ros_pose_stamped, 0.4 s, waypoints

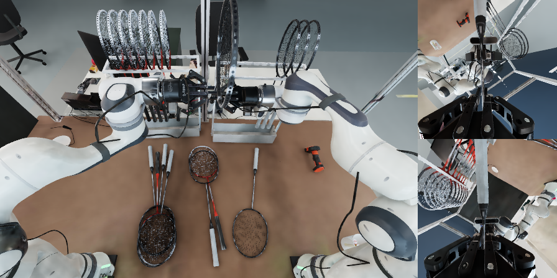R 536 -17 645, -6 100 0, -83 -5 -56, 8. L 483 -21 721, 6 -100 0, 82 5 57, 13. Camera 6 8 1116, 58 -2 -81, 1 -100 3
right_pose: {position: {x: 0.5363, y: -0.0171, z: 0.6450}, orientation: {x: -0.634, y: 0.312, z: 0.350, w: 0.615}}
right_gripper: {position: 0.0081}
left_pose: {position: {x: 0.4835, y: -0.0213, z: 0.7207}, orientation: {x: 0.616, y: 0.349, z: -0.309, w: 0.635}}
left_gripper: {position: 0.0128}

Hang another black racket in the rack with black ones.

right_pose: {position: {x: 0.5363, y: -0.0192, z: 0.6435}, orientation: {x: -0.636, y: 0.311, z: 0.350, w: 0.613}}
right_gripper: {position: 0.0345}
left_pose: {position: {x: 0.4848, y: -0.0242, z: 0.7206}, orientation: {x: 0.611, y: 0.353, z: -0.314, w: 0.635}}
left_gripper: {position: 0.0000}
